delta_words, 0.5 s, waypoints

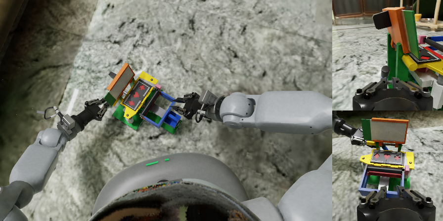R 26 1047 284, -60 75 27, 41 0 91, 22. L -215 1157 344, 64 36 67, 72 0 -69, 11. Camera 1261, 0 97 24, 100 0 0

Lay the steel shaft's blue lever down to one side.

R right 0 open 1 L right 9 up 13 away 18 tipaway 2 cw 3 tipright 2 close 1
